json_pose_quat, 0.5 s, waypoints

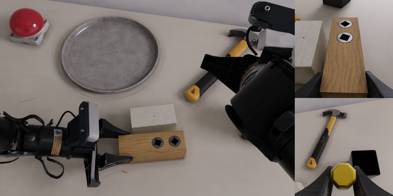R 379 -176 261, 67 -19 -72, -26 -97 1, 24. L 306 39 43, 27 -83 -48, -95 -31 1, 48. Camera 92 -52 632, 50 9 -86, 19 -98 0
{"right": {"position": [0.379, -0.176, 0.261], "rotation": [0.053, 0.919, -0.119, 0.372], "gripper": 0.024}, "left": {"position": [0.306, 0.039, 0.043], "rotation": [0.302, 0.699, -0.502, 0.410], "gripper": 0.048}}

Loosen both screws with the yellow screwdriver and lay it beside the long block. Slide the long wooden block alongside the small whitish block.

{"right": {"position": [0.354, -0.078, 0.208], "rotation": [0.062, 0.910, -0.182, 0.368], "gripper": 0.000}, "left": {"position": [0.311, 0.041, 0.042], "rotation": [0.297, 0.707, -0.491, 0.413], "gripper": 0.005}}
